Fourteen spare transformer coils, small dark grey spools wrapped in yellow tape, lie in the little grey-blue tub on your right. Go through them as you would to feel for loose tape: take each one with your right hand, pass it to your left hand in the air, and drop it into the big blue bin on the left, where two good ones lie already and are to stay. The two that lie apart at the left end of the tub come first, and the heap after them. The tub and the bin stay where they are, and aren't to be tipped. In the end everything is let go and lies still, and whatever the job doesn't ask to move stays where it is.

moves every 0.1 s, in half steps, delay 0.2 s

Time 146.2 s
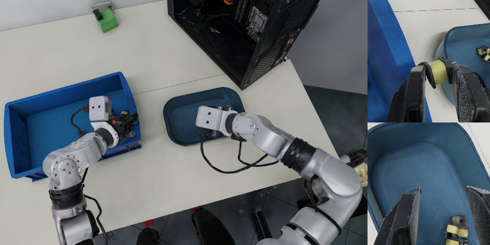C569 R514667318442570542524465591034e571622266 L465661317537558572589455490019e444646245

R564554537472560502500 L397570535500464535490
R546546523479546500500 L433558521500474524490
R532540514486534499500 L461550508499484517490
R517522506492518500500 L479532500500490511515
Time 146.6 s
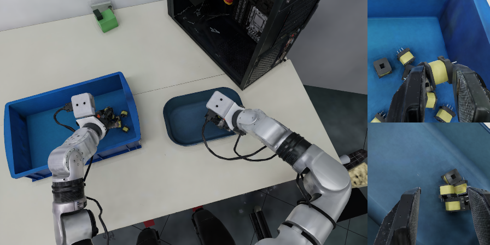C569 R525676326459578548556481580034e569625268 L446672325505563577596476513019e444645246

R510508505497510500500 L483516499500494508515
R506500503 L489506500500498506512
L490504498
L490502498
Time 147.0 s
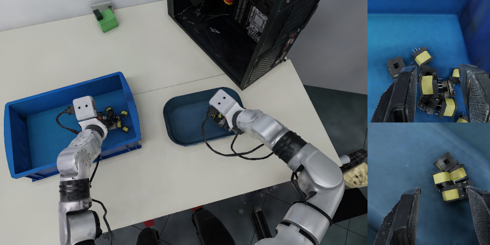C569 R527680327465580548565484574034e567627269 L444676326499563578596480517032e446647246

L490502498
L490502498
L493500498
L496502498
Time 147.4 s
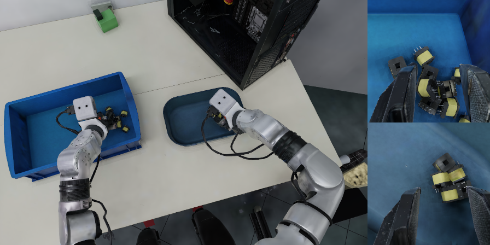C569 R527680327465580548565484574034e567627269 L443677326499563578597481517032e446647246

hold
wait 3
R495508513493500495500
R489514524488500492500
R494518529486500488500
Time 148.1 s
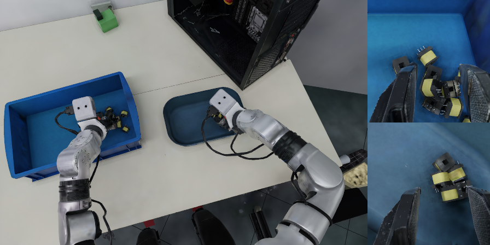C569 R527680327465580548565484574034e567627269 L443677325498563577597482518032e446647246

R500520527488500487500
R505528526492502488500
R498538524496500493500
R498538524
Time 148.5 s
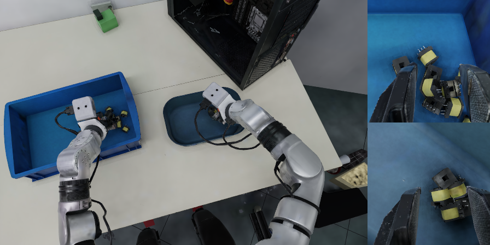C569 R524683332468585542565488575034e558628274 L443677325498563577597482518032e446647246

R498532524
R498526515
R502520511
R507512507
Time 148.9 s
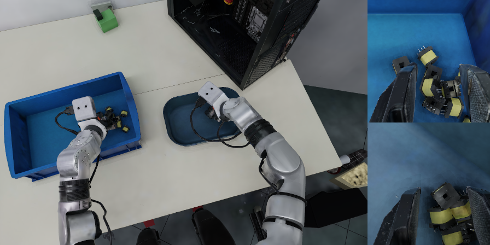C569 R522689335468586540565489575034e551632276 L443677325498563577597482518032e445647246

R503508503
R504504502
R501504499
hold
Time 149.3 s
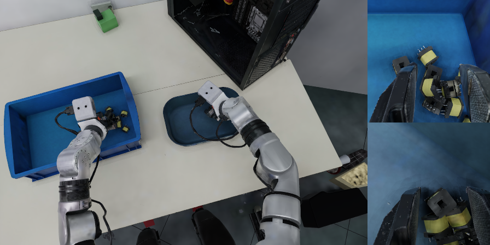C569 R522690337469586541566488574034e548633277 L443677325498563577597482518032e446647246

hold
hold
hold
R499498501501498499466
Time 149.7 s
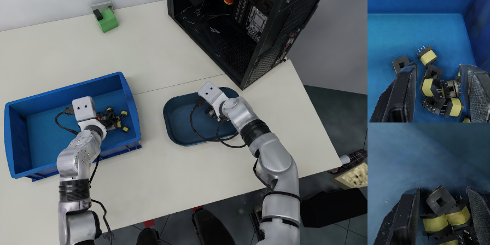C569 R522691336470586541565487575034e548633277 L443677325498563577597482518032e445647246

R499498501501500499466
R499500501500500500480
R500502500500500500485
R500500500500500500485
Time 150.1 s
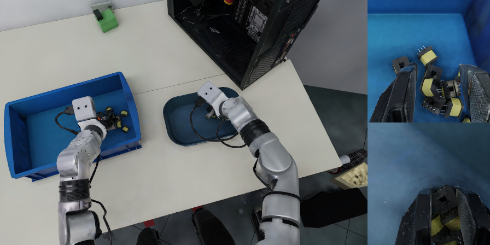C569 R522691337470586541565486575015e548633277 L443677325498563577597482518032e445647246

R501498501500500500485
R504500502
R504500502
hold
